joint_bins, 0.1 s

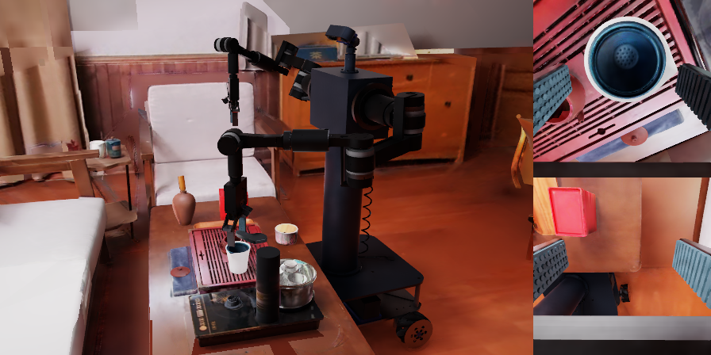R joints 25 6 -107 104 109 37, 331 -427 374, 3 9 -100, -18 -98 -10, 84. L joints 3 68 -52 91 -87 10, 532 267 166, 0 0 -100, 65 76 0, 83. Camera 945 1679 919, -32 -88 -34, -94 34 0

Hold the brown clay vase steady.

115 126 132 129 112 143 255 124 128 124 121 131 129 254
